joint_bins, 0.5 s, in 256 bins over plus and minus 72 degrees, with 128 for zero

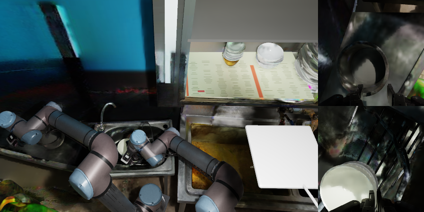R joints 156 -48 65 -124 -86 -74, 192 520 38, 5 30 -95, -61 -75 -27, 6. L joints 170 -66 70 -105 -102 -45, 47 1024 187, 23 16 -96, -79 -55 -28, 44. Camera -303 106 1340, 55 24 -80, 37 -93 -2

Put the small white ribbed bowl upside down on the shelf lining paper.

126 117 125 143 132 152 1 128 128 128 128 128 128 128
